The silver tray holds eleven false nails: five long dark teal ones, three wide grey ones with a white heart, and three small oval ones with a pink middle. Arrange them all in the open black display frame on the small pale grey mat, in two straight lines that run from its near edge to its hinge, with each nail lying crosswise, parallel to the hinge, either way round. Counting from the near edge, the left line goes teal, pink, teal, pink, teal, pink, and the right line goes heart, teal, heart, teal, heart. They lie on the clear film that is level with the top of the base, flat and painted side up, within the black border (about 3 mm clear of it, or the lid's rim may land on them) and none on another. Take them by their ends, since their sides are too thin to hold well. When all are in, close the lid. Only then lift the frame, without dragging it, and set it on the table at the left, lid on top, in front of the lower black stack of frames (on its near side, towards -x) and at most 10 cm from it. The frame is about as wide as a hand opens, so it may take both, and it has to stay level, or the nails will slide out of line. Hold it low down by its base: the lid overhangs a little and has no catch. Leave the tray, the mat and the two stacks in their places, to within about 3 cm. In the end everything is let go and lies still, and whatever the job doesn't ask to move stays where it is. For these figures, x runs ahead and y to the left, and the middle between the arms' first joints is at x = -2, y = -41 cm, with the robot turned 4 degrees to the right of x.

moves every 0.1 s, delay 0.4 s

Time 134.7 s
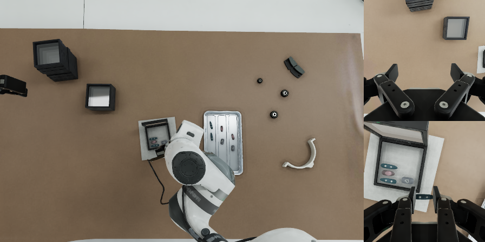C581 R496712268490597522595503530028e574592180 L395649293501600504600499499088e397586171

R484509510504505498490
R486509509503504498490
R488510509503503498490
R488511508503503498490
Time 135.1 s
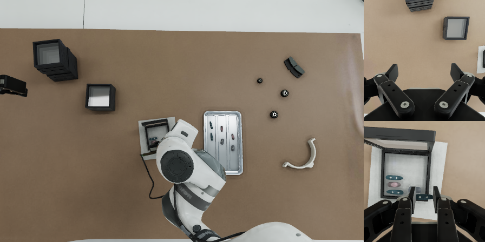C581 R492714269492597523598503522028e571595182 L395649293501600504600499499088e397586171

R489511508504503499490
R489509507504502499490
R490506507504501499490
R490504508504501499490
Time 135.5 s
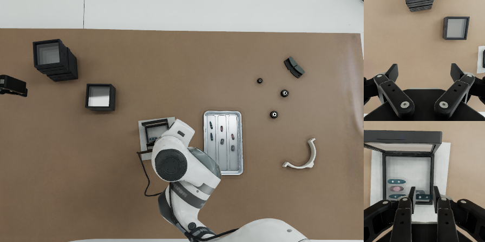C581 R490716270493597523598502519028e569596184 L395649293501600504600499499088e397586171

R490503508504501499490
R490503507504501499490
R490503507504501499490
R491504505503500499490
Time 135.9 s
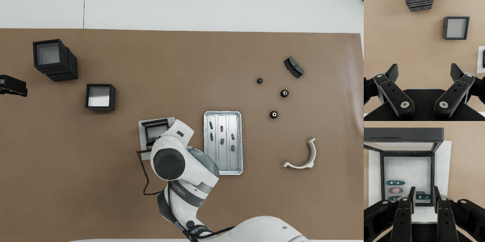C581 R490718270494597523598502517028e568597184 L395649293501600504600499499088e397586171

R493503504
R496502503
R499500503
R501499502
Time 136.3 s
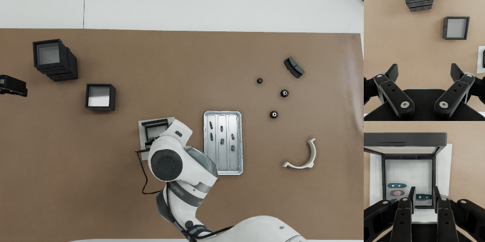C581 R489718271495597525599501517028e567598184 L395649293501600504600499499088e397586171

R501498500
R501498499
R501499498
R501499498
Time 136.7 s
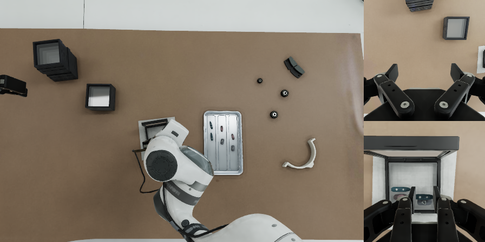C581 R487719272496596526599500517028e566599185 L395649293501600504600499499088e397586171

R501499498
R502499498
R502499498
R502499498
R502502498
R501504498
R501505498
R501507498
R501507498
R501507499
R501507499
R501507500
R500506500
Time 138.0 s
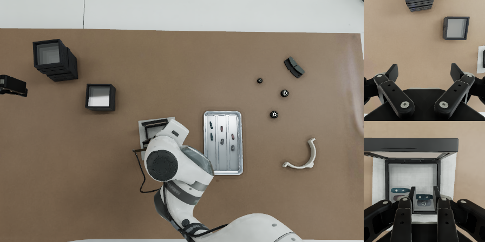C581 R487719272495596526599500517028e565599185 L395649293501600504600499499088e397586171

R500506500
R500505500
R500505500
R500505500
R501503500
R501502501
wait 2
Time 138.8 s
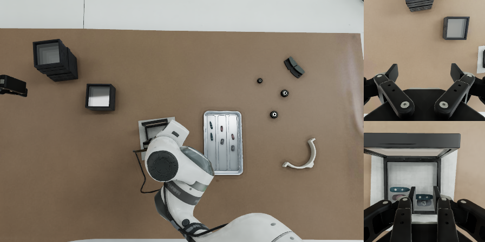C581 R488721272495596526598500517028e565599185 L395649293501600504600499499088e397586171

hold
hold
hold
R499499499500500500514
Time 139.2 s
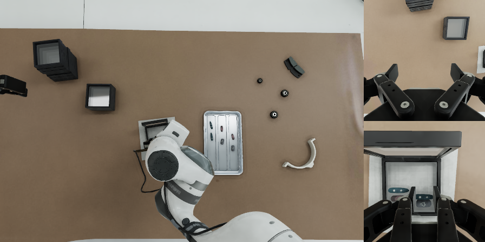C581 R488721272495596526599500517028e565600186 L395649293501600504600499499088e397586171

R499499499500500500507
R499498499500500500507
R499497499
R499495499
R499493499
R501487499
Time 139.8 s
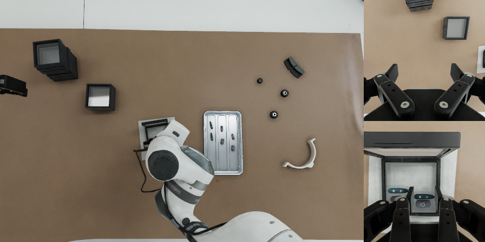C581 R488721272495596526599500517037e565600186 L395649293501600504600499499088e397586171

R503481499500498500500
R507477499500495500500
R513476498500492500500
R522478496498487499500
R529482493497484498500
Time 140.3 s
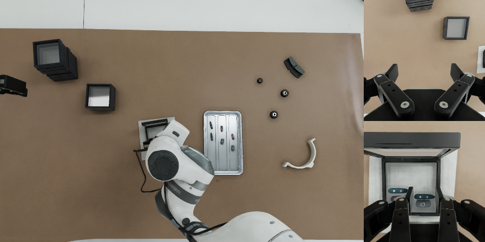C581 R488720272495596527599501517035e566599185 L395649293501600504600499499088e397586171

R535486491495481498500
R537488488493479499500
R539491487492477498500
R540492487492475498500
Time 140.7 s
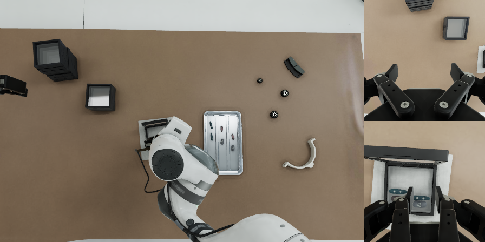C581 R491715274493596527597500526035e569597185 L395649293501600504600499499088e397586171

R540494486493475498500
R540494485493475498500
R539494484494475498500
R539494483496474499500
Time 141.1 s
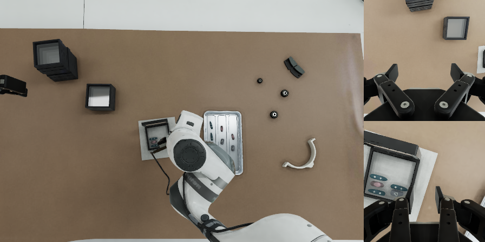C581 R501714274490597521589499547035e575594184 L395649293501600504600499499088e397586171

R539493483498474501500
R539493482499475503500
R539492484501475506500
R539492485503475507500
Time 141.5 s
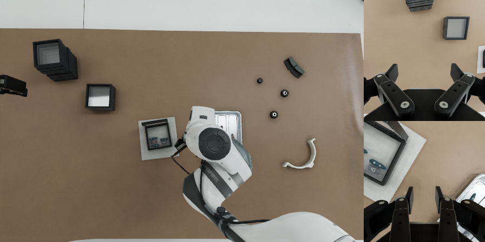C581 R513714274489598515574498567035e581591183 L395649293501600504600499499088e397586171

R539494485503475508500
R539496485503475508500
R534499486503477507500
R529501488502480506500
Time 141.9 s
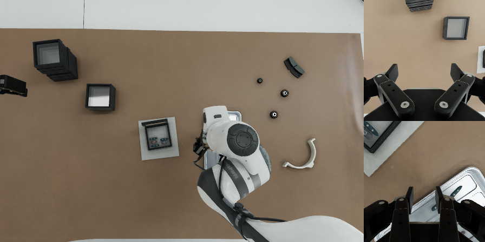C581 R524714273482598511555500584035e586589179 L395649293501600504600499499088e397586171

R518500490502486504500
R511502490501489504500
R506503491500491504500
R505504491500492504500
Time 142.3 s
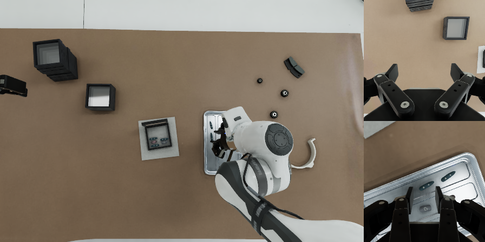C581 R536715271474596509534500594035e590587177 L395649293501600504600499499088e397586171

R503502493500494503500
R501503494500496503500
R498504495500497503500
R498506495500497503500
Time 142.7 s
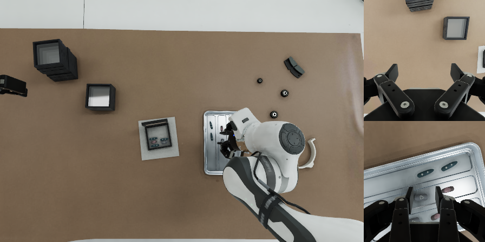C581 R541717270472596507525500597035e591586177 L395649293501600504600499499088e397586171

R498508496500497503500
R498510497500497503500
R497508499500497503500
R496506499499498503500
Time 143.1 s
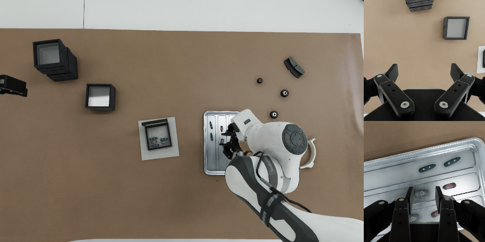C581 R542719269472596506522500597035e591586177 L395649293501600504600499499088e397586171

R495503499499498503500
R495501500500499503500
R495501500500499503500
R495501500500499503500
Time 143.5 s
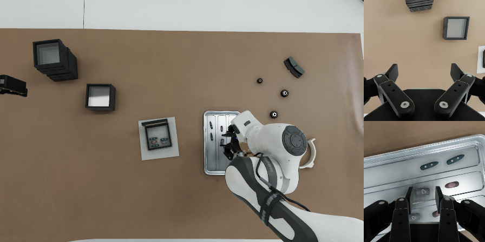C581 R543721268473596506521500598035e591587177 L395649293501600504600499499088e397586171

R496501500500499503500
R497501501
R498501501
hold
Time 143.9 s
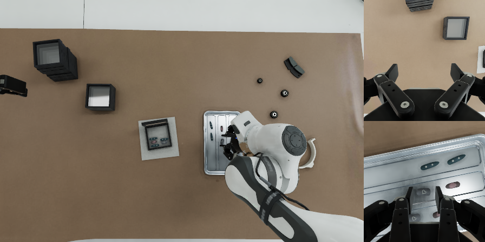C581 R542721268471596506521500598035e591587178 L395649293501600504600499499088e397586171

hold
hold
hold
hold
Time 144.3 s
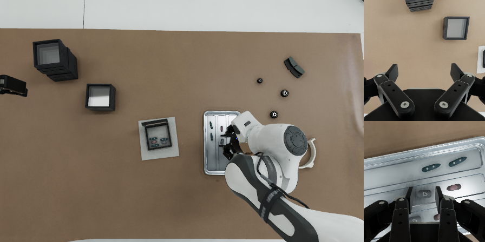C581 R542721268470595506520500598035e591587178 L395649293501600504600499499088e397586171

R500502501499500498500
R500505501499500496500
R500506501499500496500
R500507501499500496500
R499507501499500497500
R499506501499501497500
R500505501500501497500
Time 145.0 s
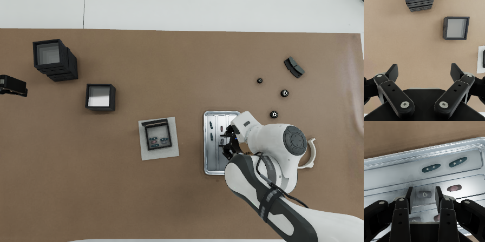C581 R542722268470595505519500598035e591587179 L395649293501600504600499499088e397586171

R500503501500501497500
R500502501500501497500
R500501500500501497500
R500501500500501497500
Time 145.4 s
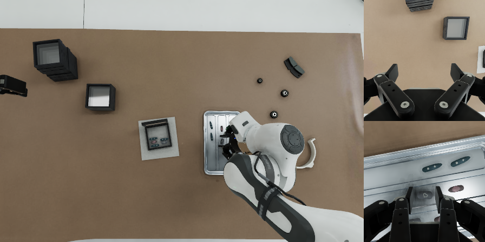C581 R542724268471596505519501598035e591588180 L395649293501600504600499499088e397586171

R500501500500501497500
hold
hold
R502501501
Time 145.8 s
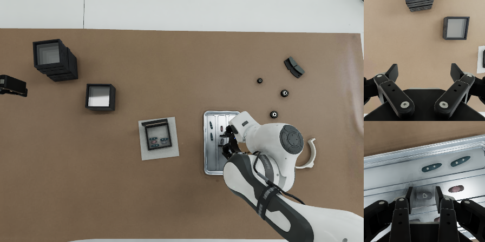C581 R542724268471596505519501598035e590588180 L395649293501600504600499499088e397586171

R502501501
R502500501
hold
hold
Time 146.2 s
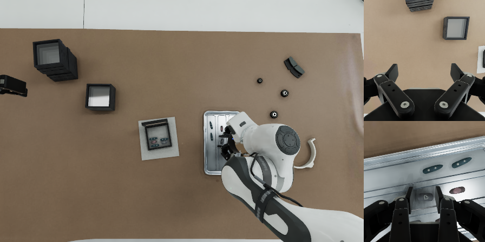C581 R541724268473596505520500598035e590588180 L395649293501600504600499499088e397586171

hold
hold
R499500501
R499500502
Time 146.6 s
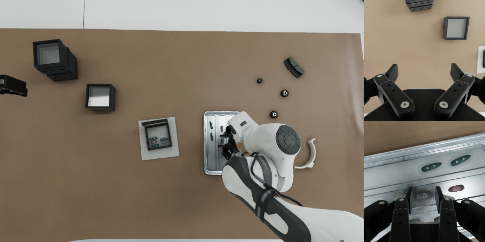C581 R541724269473596505520500598035e590588180 L395649293501600504600499499088e397586171

R499501502
hold
hold
hold
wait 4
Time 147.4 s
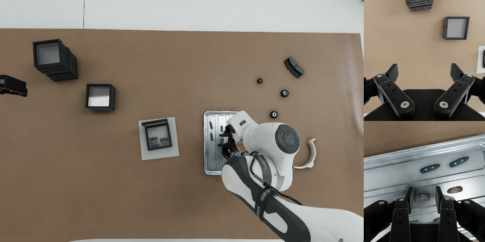C581 R541724269473596505520500598035e590588181 L395649293501600504600499499088e397586171

R500500499499500500465
R500500499499500500465
R500500499499500500466
R500501498499499500480
R500500498499499500480
R500500498499499500480
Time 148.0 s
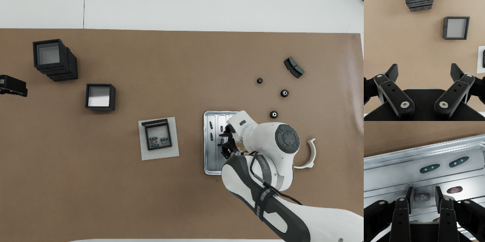C581 R541724269473596505520500598020e590588181 L395649293501600504600499499088e397586171

hold
hold
hold
hold
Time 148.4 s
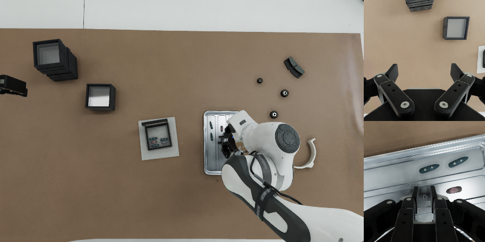C581 R541724269473596505520501598020e590588181 L395649293501600504600499499088e397586171

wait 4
R500498499
R500495499
R499487500500501500490
R497478500501502500490
R493472501501506500490
R489468501501509500490
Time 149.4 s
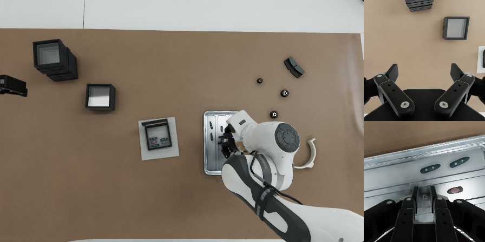C581 R541724269473596504520501598020e590588181 L395649293501600504600499499088e397586171

R482468500501513499490
R478470499501516498490
R472475499500519497490
R468480500499522496490
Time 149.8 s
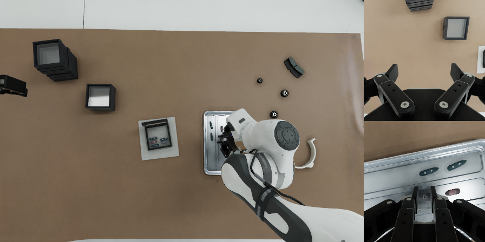C581 R539721270474596504522502597020e590588180 L395649293501600504600499499088e397586171

R465485502499524496490
R463489504498525496490
R462493506498525497490
R461497509498525497490
